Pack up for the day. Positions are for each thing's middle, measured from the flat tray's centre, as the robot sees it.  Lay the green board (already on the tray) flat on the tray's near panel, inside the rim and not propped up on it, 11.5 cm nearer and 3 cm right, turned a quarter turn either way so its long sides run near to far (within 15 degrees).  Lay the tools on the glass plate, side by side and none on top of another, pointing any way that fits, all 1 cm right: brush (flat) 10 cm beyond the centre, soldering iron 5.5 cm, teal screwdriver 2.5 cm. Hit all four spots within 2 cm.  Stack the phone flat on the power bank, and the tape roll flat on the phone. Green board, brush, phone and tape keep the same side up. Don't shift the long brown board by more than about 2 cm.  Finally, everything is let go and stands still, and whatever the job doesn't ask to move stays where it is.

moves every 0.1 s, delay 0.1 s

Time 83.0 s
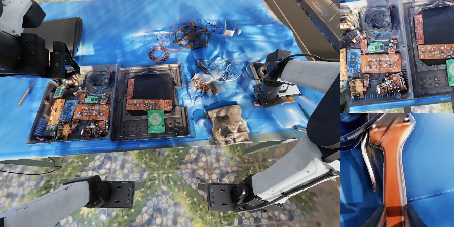C565 R601637325540591507516501401019 L432564308502589545600500496098

R500500500500500500482
R500500499500500500482
R500500500500500500482
R497489501503500499490
R494477502505500498490
R492468495505500498490
R488459490505500497490
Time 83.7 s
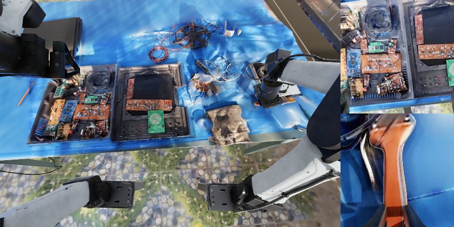C565 R600636325541591508516501401018 L432564308502589545600500496098

R489451488504500497490
R490448489502500498490
R477449500500488503490
R464447517502476507490
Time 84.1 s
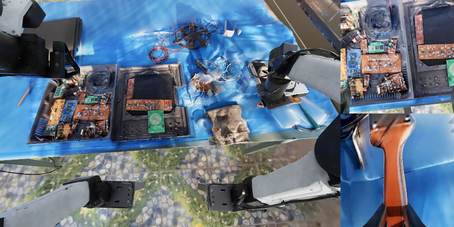C565 R596625317540592504517497401018 L432564308502589545600500496098

R451456531503462509490
R444469534503453510490
R441479532502448508490
R440482530502446507490
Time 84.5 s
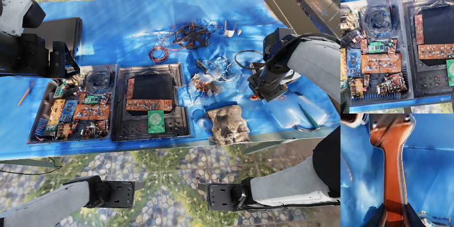C565 R582618323529595512549496413018 L432564308502589545600500496098

R439480532505445505490
R439478535509444505490
R439478534510444503490
R438478532511443502490
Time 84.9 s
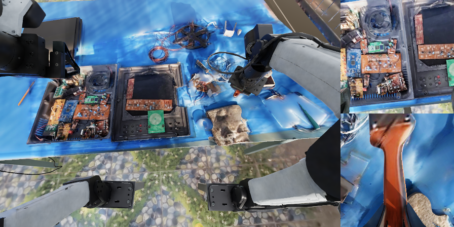C565 R564618331514596523586500450018 L432564308502589545600500496098

R436479531510443500490
R435481530508443499490
R433485528505443499490
R432488526502443500490
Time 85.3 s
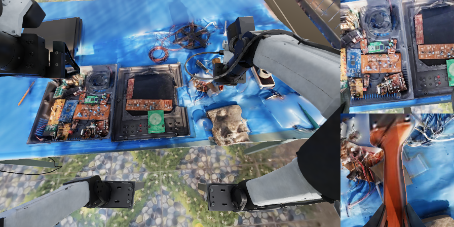C565 R546615339499595532600500502018 L432564308502589545600500496098

R431489522500443501490
R430489520500443502490
R429488519502443504490
R429488519503443507490
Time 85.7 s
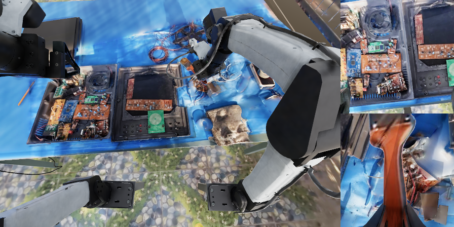C565 R526616345486596522585500553018 L432564308502589545600500496098

R429488518505444509490
R430489517506445511490
R435493512507448513490
R439496509508452514490
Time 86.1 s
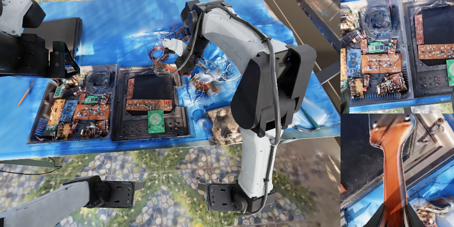C565 R507616351473596510546504588018 L432564308502589545600500496098

R450507504507459513490
R457517503507466513490
R469522503505476510490
R477521507504485508490
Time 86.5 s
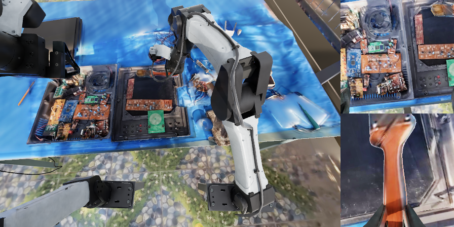C565 R495623353464593502511503599018 L432564308502589545600500496098

R485515506503491506490
R490510505503495504490
R492502502502496504490
R493501497500497503490
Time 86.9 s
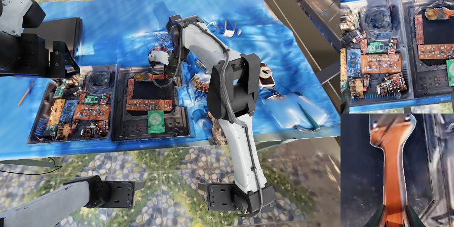C565 R492630356462592502504499600018 L432564308502589545600500496098

R494500496499497503490
R494500496499497503490
R493498497499497503490
R493498497499497503490
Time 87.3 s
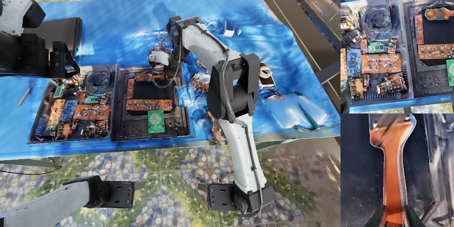C565 R492630356462592502504499600018 L432564308502589545600500496098

R493498497500497503490
R493498498500497504490
R493498497499497503490
R493498497500497503490
R493497497500497503490
R493498497499497503490
R494498497499497503490
R493497497500497503490
R493497498500497504490
R493497497500497503490
R493497497500497503490
R494497497499497503490
R494497497499497503490
R493497498500497503490
R493497499500498504490
R493497497500498503490
R493497497499498503490
R493497497499498503490
R493497497500498503490
R493496497500498503490
R493500496499497504490
R493501496499497504490
R492504495498497505490
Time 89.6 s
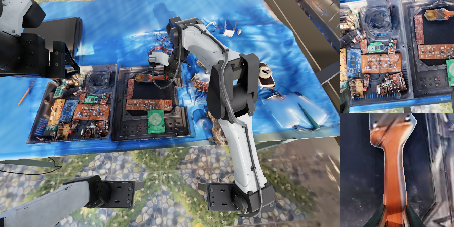C565 R492631356462593502504499600018 L432564308502589545600500496098

R492503495498497505490
R492503494498496505490
R492505494498496505490
R491507493498496506490
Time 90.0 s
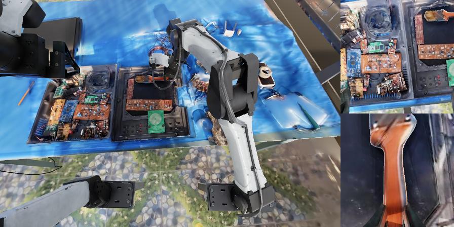C565 R492633356462592501503500600018 L432564308502589545600500496098

R491505494498496506490
R492504493497497505490
R495505494498497503490
R495507494498497503490
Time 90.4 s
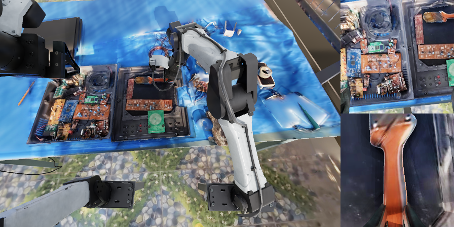C565 R491634355460592501502500600018 L432564308502589545600500496098

R495509494498497503490
R497512494498497502490
R500500500500500500490
hold
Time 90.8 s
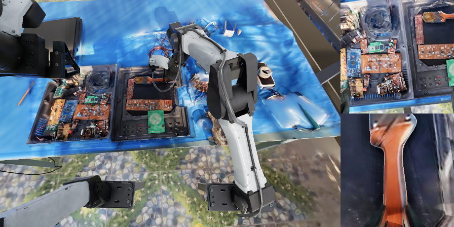C565 R491635355458591501502500600018 L432564308502589545600500496098

hold
R500499499
R500497499
R500497499
R500496499
R500496499
R500495499500500500526
R500495499500500500526
R499487502502500501520
R497480504503500502500
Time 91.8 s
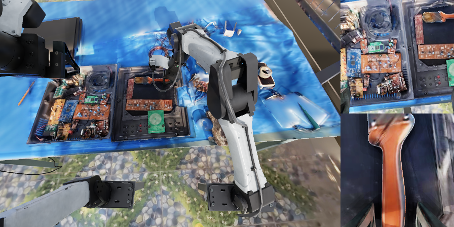C565 R491635356459591501502499600042 L432564308502589545600500496098

R497471504504499502500
R496461504504499503500
R505446506505503502500
R515436506506507501500
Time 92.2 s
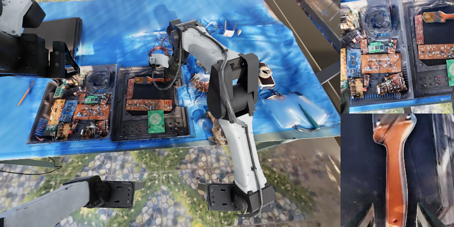C565 R492631355461592500502501600042 L432564308502589545600500496098

R535441517505520499500
R554442532505533499500
R569454543505544500500
R574468544504548500500
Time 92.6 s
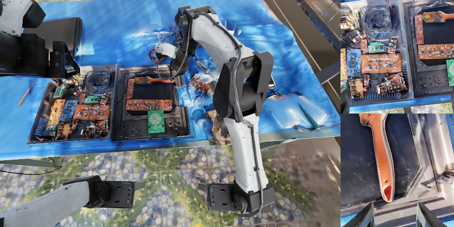C565 R504623359466594507522501597042 L432564308502589545600500496098

R567476537503546500500
R561480529502543500500
R550485525503537501500
R544491524504533502500
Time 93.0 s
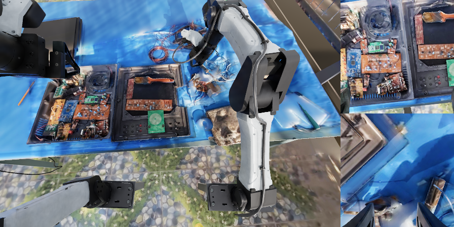C565 R527621371476595521564499577042 L432564308502589545600500496098

R530500516503524503500
R519510508501517503500
R504510501500509504500
R495504500501504504500
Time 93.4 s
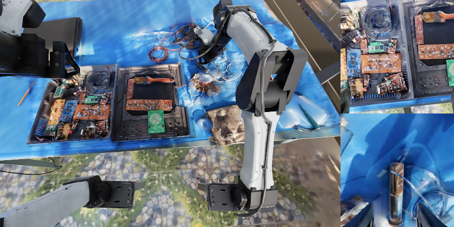C565 R537626377482594528580497559042 L432564308502589545600500496098

R495495500502501504500
R495488500502500504500
R495485501503500504500
R495483501503500504500
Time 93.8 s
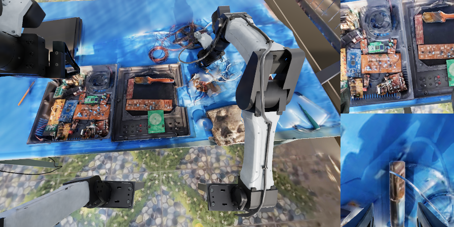C565 R538630376483595527582498558042 L432564308502589545600500496098

R495484501503500503500
R495482501503500503500
R495482501503500503500
R495482502503500503500
R496482502503500503500
R496482502503500503500
R496482502503500503500
R496482502503499503500
R496482502503499503500
R496482502503499503500
R495482502503499503500
R495482502503499503500
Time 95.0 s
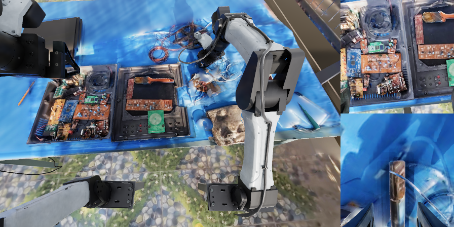C565 R537631376482595527582499557042 L432564308502589545600500496098

R496482503504499503500
R496482503504500503500
R496483503504500503500
R496483503504500502500
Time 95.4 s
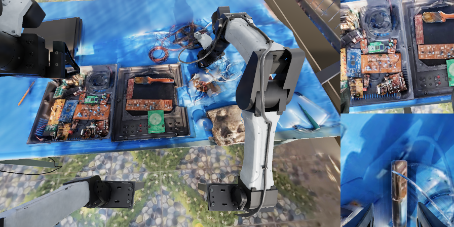C565 R537631376482595527582500557042 L432564308502589545600500496098

R496485503504499502500
R497486503503499502500
R498486503503500502500
R497485503503500502500
R497486503503499502500
R498488503503499502500
R499491502503499503500
R500494502502499503500
R500496501502499503500
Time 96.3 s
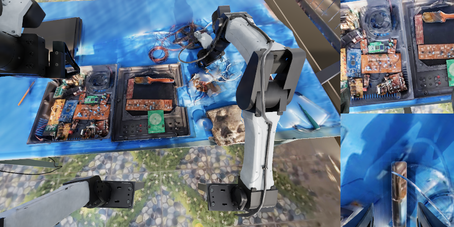C565 R537630376481594527582500557042 L432564308502589545600500496098

R502498500501499503500
R502501499
R503502500
R502502499
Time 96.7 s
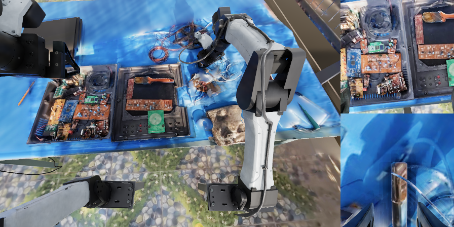C565 R537631376480594527582501557042 L432564308502589545600500496098

R502502499
R501502499
R501501500
R501500500
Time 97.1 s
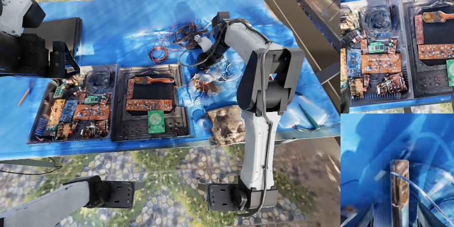C565 R537635375480594527582501557042 L432564308502589545600500496098

R501501501
R502501500
R501501500
R501503500
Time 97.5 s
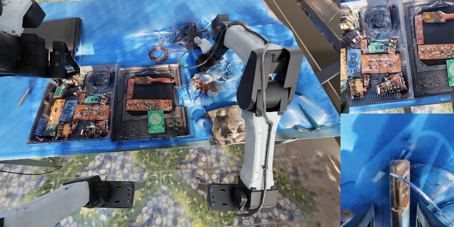C565 R537636376480594527582501557042 L432564308502589545600500496098

R501504499
R502507498
R502509497
R500500500500500500500
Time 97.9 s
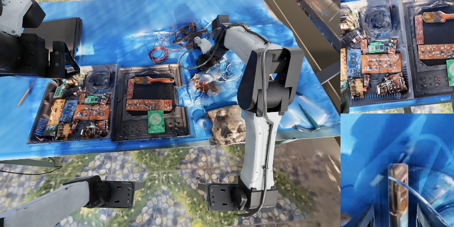C565 R537637377479593529582501557042 L432564308502589545600500496098

R500500500
hold
hold
R501500501500500500460
R500500501500500500460
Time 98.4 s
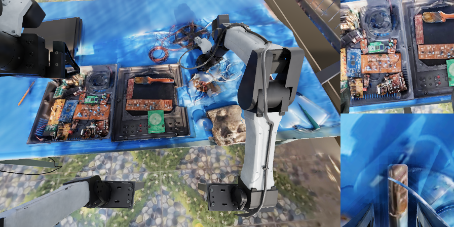C565 R537637377479593530582501557031 L432564308502589545600500496098

R500500501500500500481
R500500501500500500483
R500500501500500500483
R500500501500500500483
R494491504502500499490
R488481506504500499490
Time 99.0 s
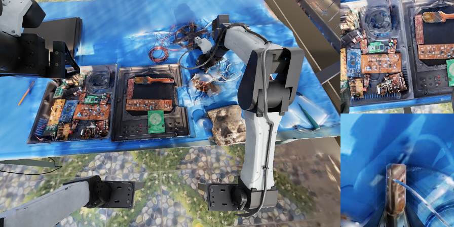C565 R537637376479593529582501557018 L432564308502589545600500496098

R486473507504501499490
R481467506504501499490
R481455504504500499490
R485448502503500499490
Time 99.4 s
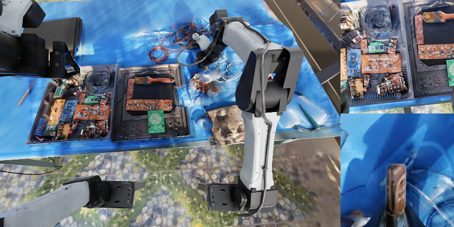C565 R534631376481594528582500557018 L432564308502589545600500496098

R471444492504490502490
R454447483504481505490
R435466469502469505490
R421471467504461505490
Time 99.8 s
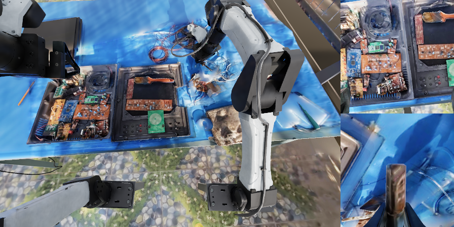C565 R527620371479595523577502563018 L432564308502589545600500496098

R416475464506458505490
R418478462506458505490
R423479460506460505490
R428480458506462505490
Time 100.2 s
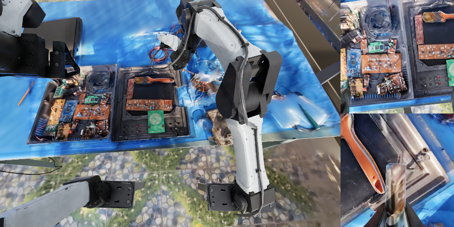C565 R501619358470595511547505588018 L432564308502589545600500496098

R435485462506466506490
R440489464505468506490
R452501475504475506490
R459513486504480506490
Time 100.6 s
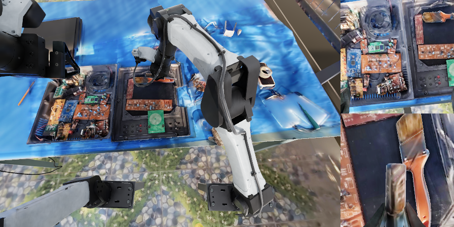C565 R481618345466594502514504599018 L432564308502589545600500496098

R473525497502487504490
R483535502500492501490
R492537503499496500490
R497531503500498499490
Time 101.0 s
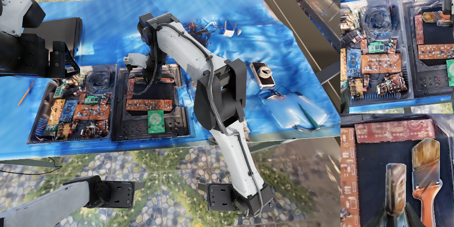C565 R474623345463593501503500600018 L432564308502589545600500496098

R499521498
R500516496498498498490
R499512497
R499512497
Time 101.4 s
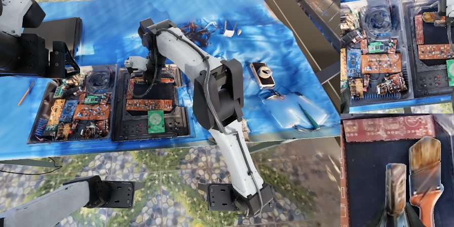C565 R473626346464593502503499600018 L432564308502589545600500496098

R499512497
R499512497
R499512497
R499512497
R499512497
R499511497
R499508497
R498505497
R498503498
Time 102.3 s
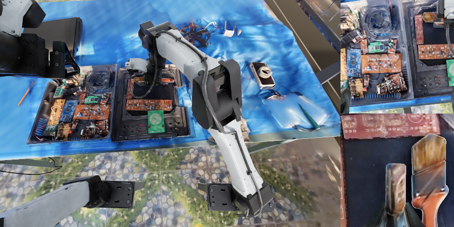C565 R474628345465594501502500600018 L432564308502589545600500496098

R498503498
R498503498
R498503498
R498502498
R498502498
R498502498
R498502498
R498502498
R498502498
R498502498
R498502498
R498502498
R498505497
R499508496
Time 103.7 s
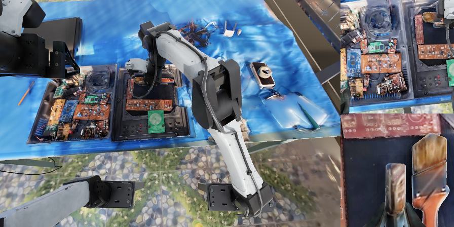C565 R473629346465594501502500600018 L432564308502589545600500496098

R499509495499499500490
R499504495
R498501497500499501490
R498502496
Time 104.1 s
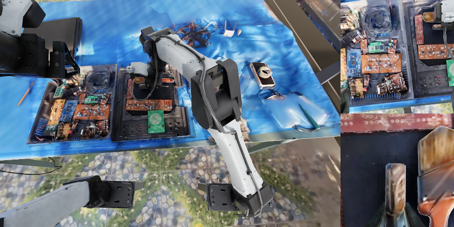C565 R474633345466594499502502600018 L432564308502589545600500496098

R497502496500499502490
R498501495
R500500500500500500490
R500500500500500500490
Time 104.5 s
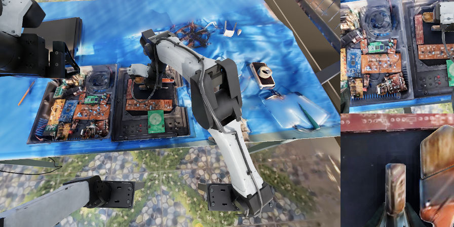C565 R474635345464593499502501600018 L432564308502589545600500496098

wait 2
R500499500500500500517
R500499500500500500517
R498491502501500501514
R497484505503500502500
